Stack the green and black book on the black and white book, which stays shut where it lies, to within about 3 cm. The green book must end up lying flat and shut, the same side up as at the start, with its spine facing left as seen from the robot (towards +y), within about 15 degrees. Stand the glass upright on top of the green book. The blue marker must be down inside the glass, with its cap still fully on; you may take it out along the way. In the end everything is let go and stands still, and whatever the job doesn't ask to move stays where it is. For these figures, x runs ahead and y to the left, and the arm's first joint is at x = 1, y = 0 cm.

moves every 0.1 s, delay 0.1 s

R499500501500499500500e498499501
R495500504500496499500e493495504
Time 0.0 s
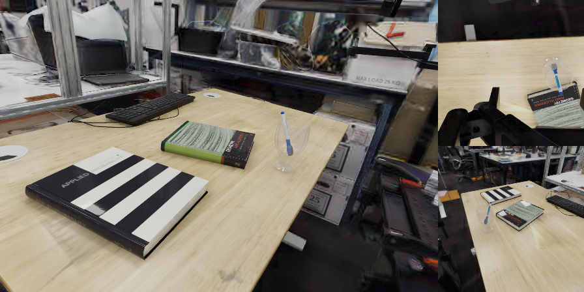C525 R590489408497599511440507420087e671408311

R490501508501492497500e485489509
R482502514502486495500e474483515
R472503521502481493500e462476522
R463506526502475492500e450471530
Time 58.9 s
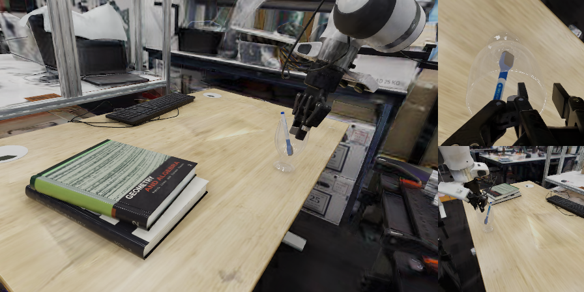C525 R554558397479597491509493401034e619403367

R502503496
R503502496
R503502498
R503501500
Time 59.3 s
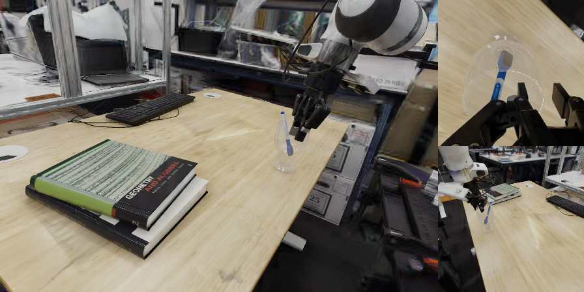C525 R554559396479598493508495400034e618403367

hold
hold
hold
hold
R500499501500500500466
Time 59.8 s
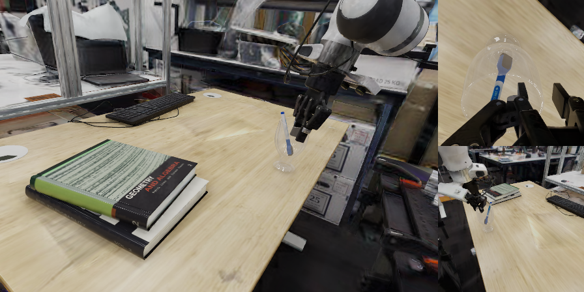C525 R554559396479598493508495400034e618403367

R500499501500500500466
R500499501500500500468
R500499501500500500479
R500499500500500500489
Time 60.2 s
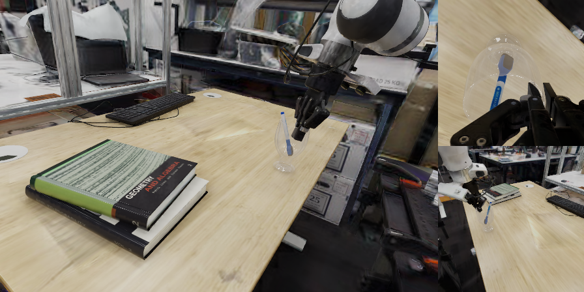C525 R554559396479598493508495400009e618403367

R500499500500500500492
R500499500500500500492
R500499500500500499492
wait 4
R500491500
R500483500
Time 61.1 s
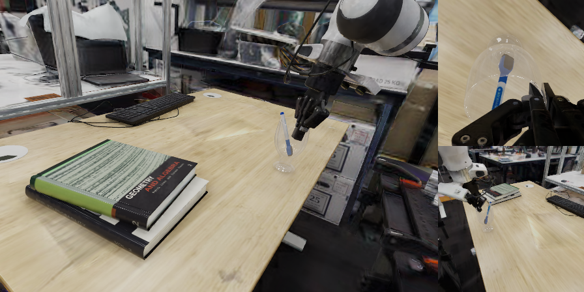C525 R554559396479598493508495400008e618402365

R500470501
R501461503
R503455505
R503452506503498499492e466497372
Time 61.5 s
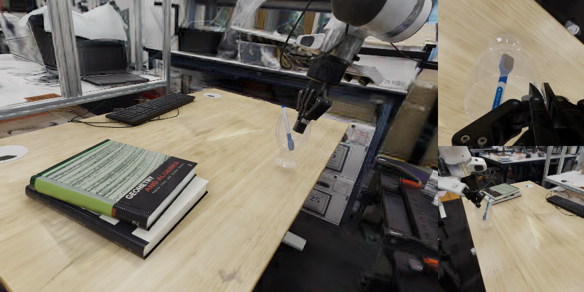C525 R553553395478597490506491401008e618400356

R501454507505497499492
R498456507506497499492
R496468505505497501492
R495479504503498502492
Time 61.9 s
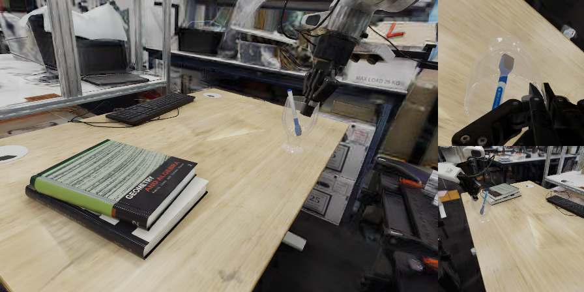C525 R555541395482598492507493400008e611399328

R494488503501498503492
R495494502500499504492
R494496501499499504492
R494496500499499504492
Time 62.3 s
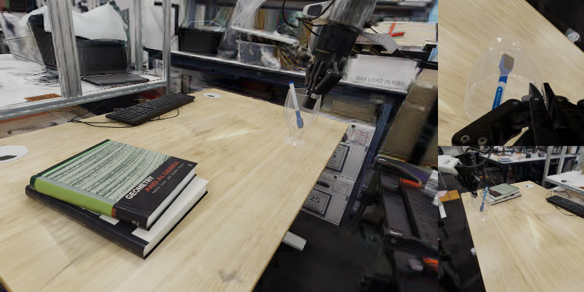C525 R555539396483598494507495400008e610400320

R494497500499499503492
R495497500
R495498500
R496498501
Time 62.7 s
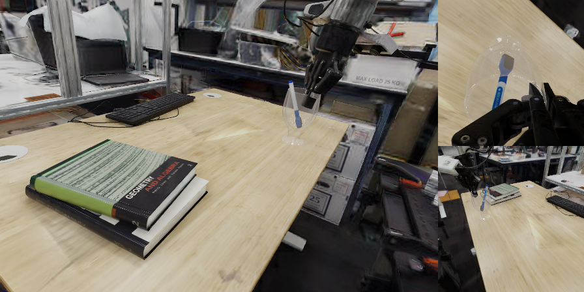C525 R555538396480598493508495400008e610400321

R498499501
hold
hold
hold
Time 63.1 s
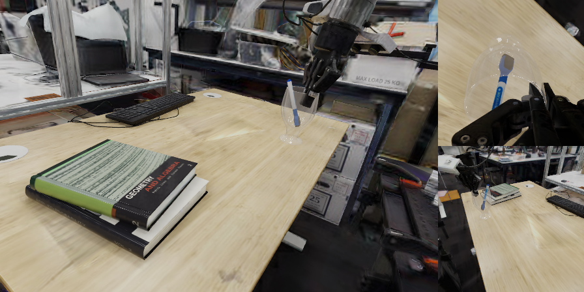C525 R554538396480598493508495400008e610400320

hold
R495500490
R489500479
R482500467
R479500460
R483501462
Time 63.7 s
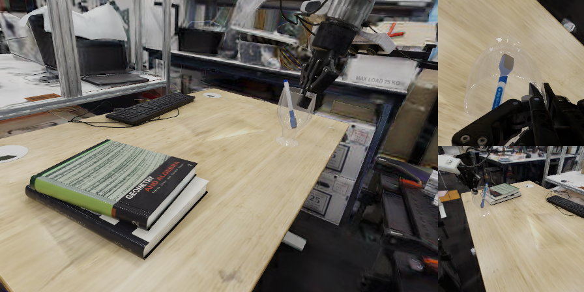C525 R548538389478597491510493401008e611401317

R484501462502502498492
R485502462502502498492
R486503464502503498492
R484503463502503497492
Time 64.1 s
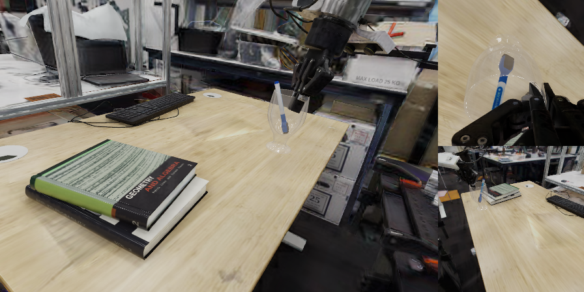C525 R542537379478597491511493401008e612402311

R481503463502503497492
R480502466502503498492e506504486
R474500466502503499492e504503491
R470499467502503500492
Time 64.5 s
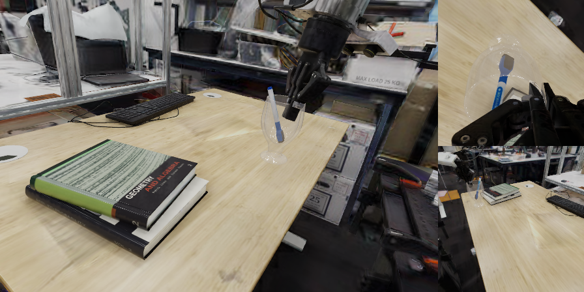C525 R536538367480598491511493401008e614404306

R470499470502503500492
R467500472503503500492
R464500473503503500492
R464500476503503501492
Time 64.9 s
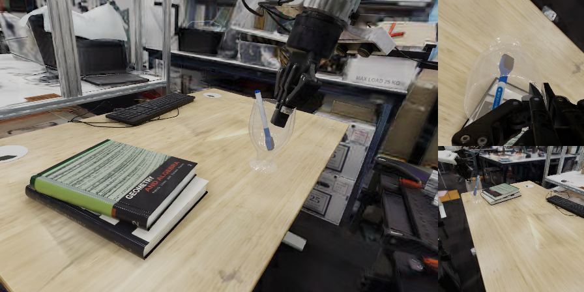C525 R527538354481598490511492401008e613405303

R461499479503503501492
R458498482503503501492
R459498485503503500492e481506502
R455497487503503500492e478508500
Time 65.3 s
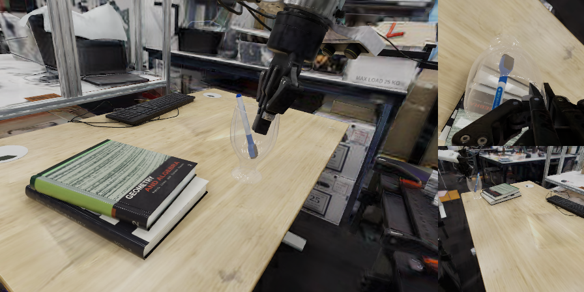C525 R517539346480598490511492401008e610407302

R452497488503503500492
R452496490503503501492
R450496493503502501492
R448497495503502500492
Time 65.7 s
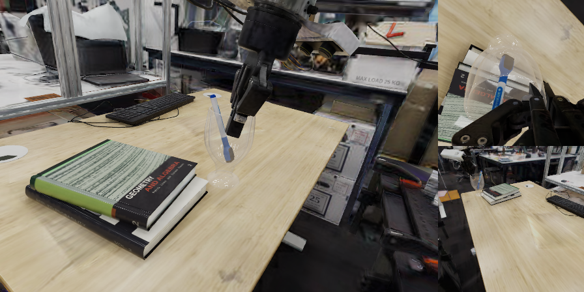C525 R507539342480597490510492401008e604410301

R451497497503502500492
R448496501503502500492
R445496504503502500492
R445495505503502500492
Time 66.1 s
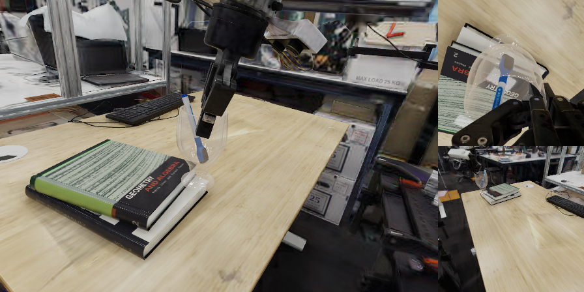C525 R495539340480598490510492401008e597415298

R442494509503502500492
R441493512503502501492
R442492514503502501492
R441492517502502501492
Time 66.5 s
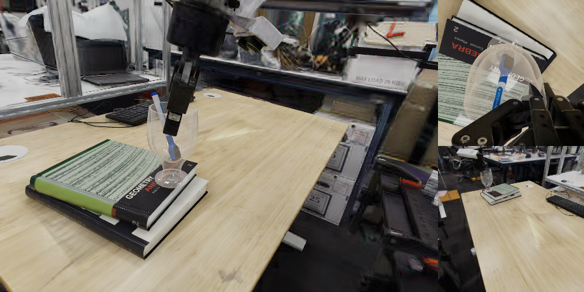C525 R483540341481598491510493401008e588422297

R441491518502503501492
R445489518502503502492
R449489517502502502492
R454488515502502503492
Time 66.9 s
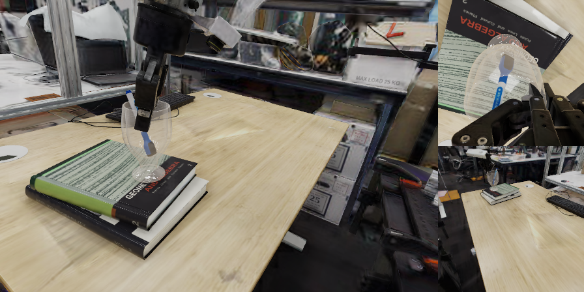C525 R471542346482598491510493401008e578430300

R459487512502502503492
R465485508502502503492
R469485506502502503492
R472486505501502503492
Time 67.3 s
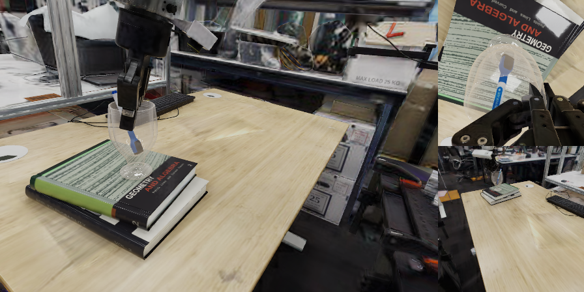C525 R464544349483598492510493401008e573435302

R475487505501503503492
R478490505501503503492
R480493505502503504492
R482495504502502504492
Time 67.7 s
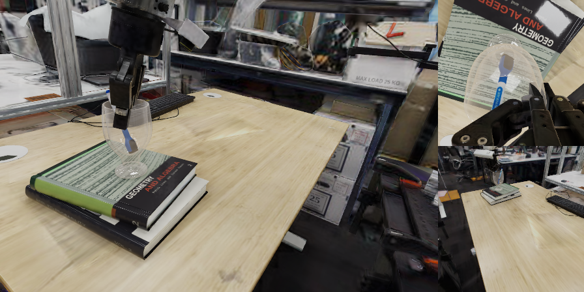C525 R462544350483598491510493401008e571436303

R482497504502502504492
R482500504502502504492
R482500504502502504492
R482500504502502504492
R483500504502502504492
R483500504502502504492
R483499504502502504492
R483499504502502504492
R483499505502502504492
R483499505502502504492
R483499505502502504492
R483499505502502504492
R483499505502502504492
R483499505502502504492
R483499505502502504492
R487500503502502504492
R491500501502502504492
R493500500502501504492
R496500499502501504492
R498500498502501504492
R501500497502500504492
R504500496502500504492
R504500496502500503492
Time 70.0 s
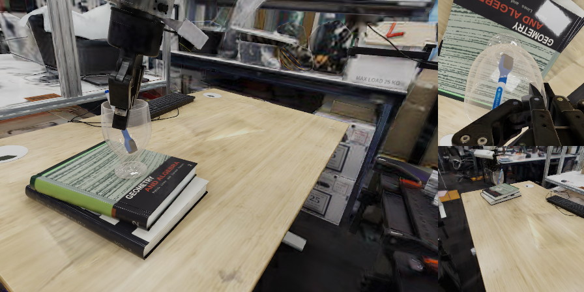C525 R462544349483598491510493401008e571436303

R503500497501500503492
R503500497
R502500497
R502499497
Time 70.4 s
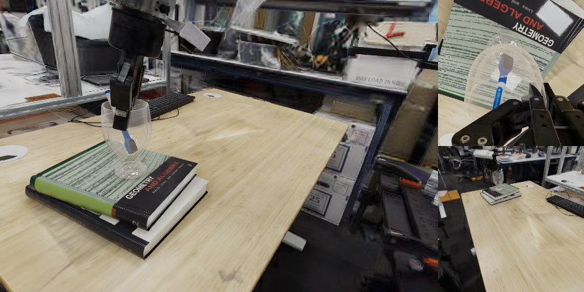C525 R462544349482598492511494401008e572436302

R502499497
R502499497
R502499497
R502499497
R502499497
R502499497
R502499497
R502499498
R502499497
R502499497501501502529
R502499498501501502529
R502499498501501502529
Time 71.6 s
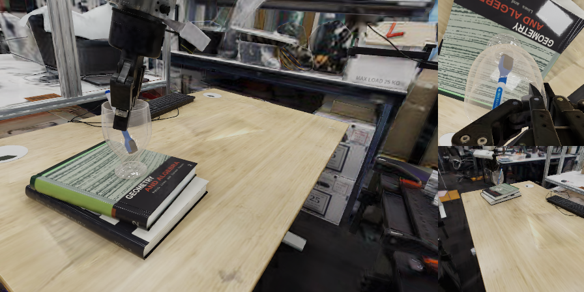C525 R463545349483598492511494401013e572436302

R497493499501501504519
R492487500501501505509
R492487499501501504500
R495488499499501503500
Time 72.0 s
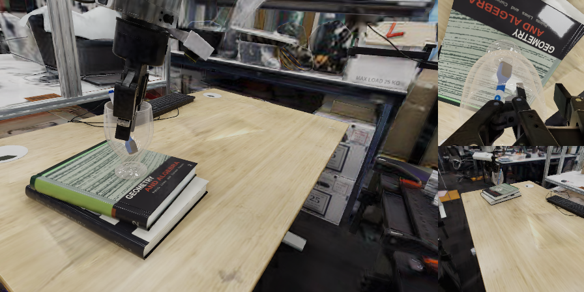C525 R463546349482598494511496401038e572436302

R498491499
R501494500
R502498500
hold
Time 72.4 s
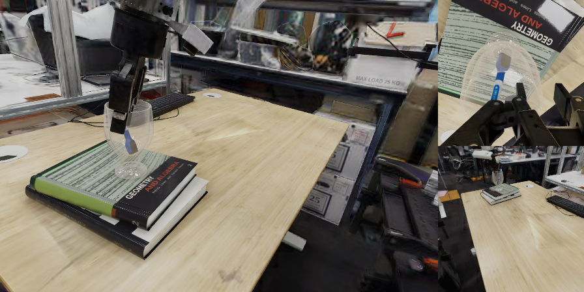C525 R463544348480598493510495401037e573435302

hold
R500496500
R500490500
R501480500
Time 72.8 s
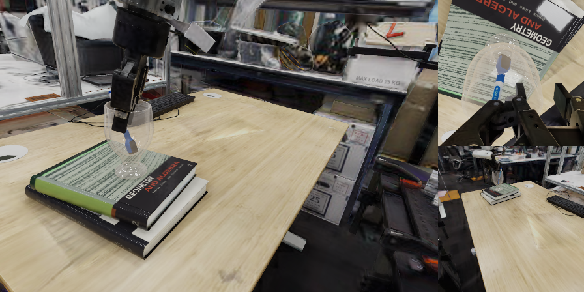C525 R463543348480598492510494401037e574434302

R502471501
R505467500
R508466500
R517470495500500496500
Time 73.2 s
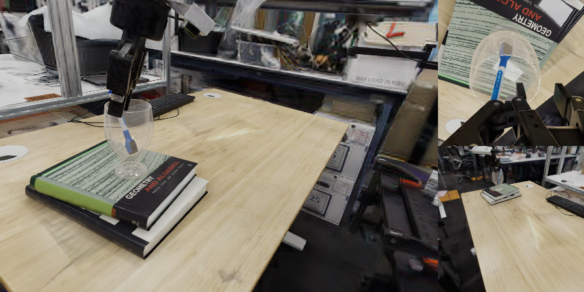C525 R462536349477597493510495401037e576431302

R523473492500500496500
R533481486500500496500
R537487482500500496500
R537492483500500496500
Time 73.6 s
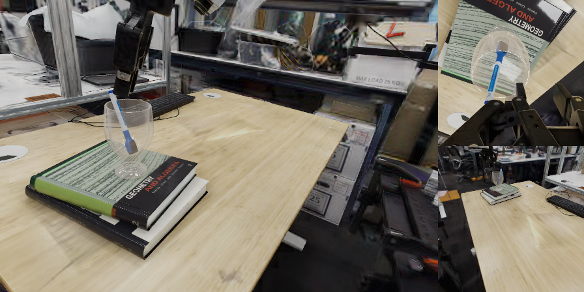C525 R467528346477597492511495401037e582425301

R533494486500501497500
R523495493
R519495496
R515495498
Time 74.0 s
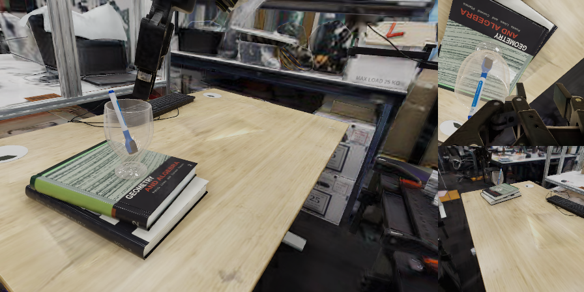C525 R474527342478597491511493401037e588421299

R514495499502501498500
R512495498502501498500
R511495498503501498500
R511495498503501499500
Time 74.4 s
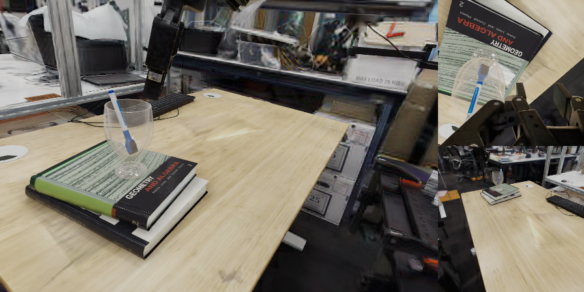C525 R478526340479597490511493401037e591418299

R510495499503501499500
R509496500
R506496501
R503496503
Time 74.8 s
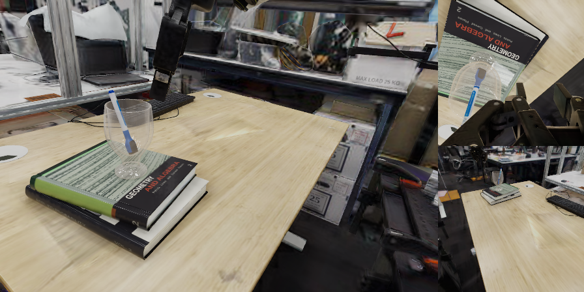C525 R480526339479597491511493401037e593417298

R502496504
R501496504
R501496504
R500497503
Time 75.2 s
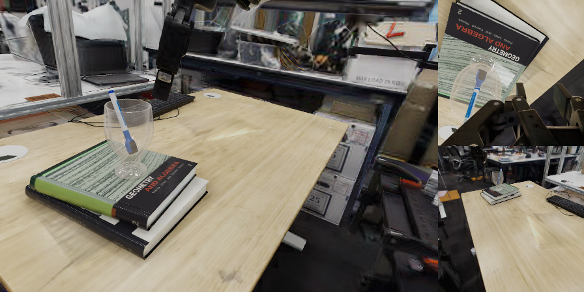C525 R481526339479597491511494401037e594417298

R499498501
hold
hold
hold
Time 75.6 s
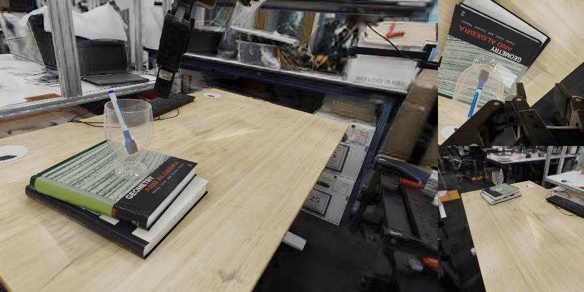C525 R481525339480598493510495401037e594416298

hold
hold
hold
hold
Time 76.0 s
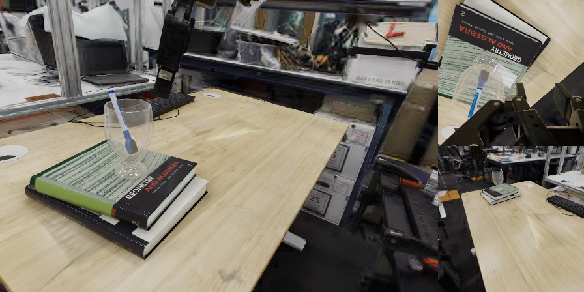C525 R481525339480598493510495401037e594416298

hold
hold
hold
hold
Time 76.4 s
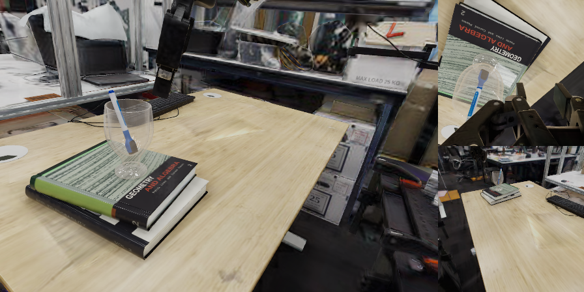C525 R481525339480598493510495401037e594416298

hold
hold
hold
hold
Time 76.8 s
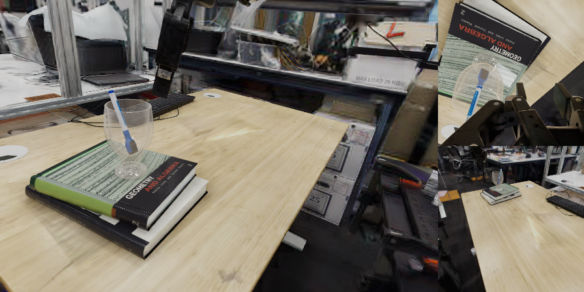C525 R481525339480598493510495401037e594416298

done
